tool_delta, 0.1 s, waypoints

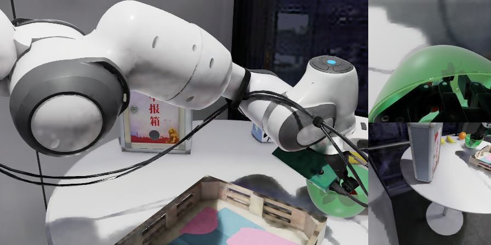R 330 441 676, 24 93 28, -51 -13 85, 19. Camera 473, 0 37 93, 100 0 0

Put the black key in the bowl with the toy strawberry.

R498501484500499500501
